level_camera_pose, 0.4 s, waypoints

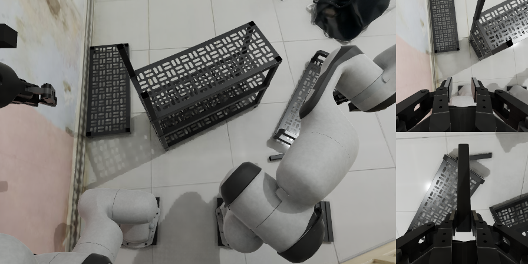R 489 767 401, 0 99 14, -100 1 -4, 21. L -316 443 232, 0 96 28, 100 0 0, 30. Camera 1190, 1 94 35, 100 -1 0
R622692350500599514400501496021 L421611308500596528600500500030

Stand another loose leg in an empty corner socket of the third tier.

R611673373493593535401499483000
